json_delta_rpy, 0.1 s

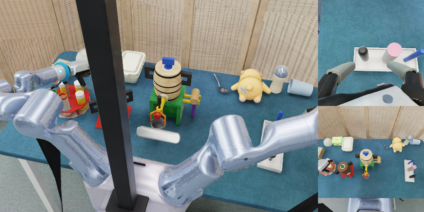R 369 -483 210, 3 61 -79, 100 -7 -1, 49, tips 3 65 133, 5 135 140, -7 87 84, -25 86 81, -44 91 80. L 399 305 207, 1 -48 -88, 99 -10 6, 50, tips -1 59 137, 1 130 146, 11 83 87, 29 84 82, 48 90 80. Camera -438 -171 1050, 67 17 -72, 24 -97 0

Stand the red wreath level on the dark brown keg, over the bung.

{"right": {"grip": 0.56}, "left": {"position": {"x": 5.1, "y": 13.6, "z": -1.6}, "rotation": {"roll": 1.3, "pitch": 0.4, "yaw": 0.3}, "grip": 0.49}}
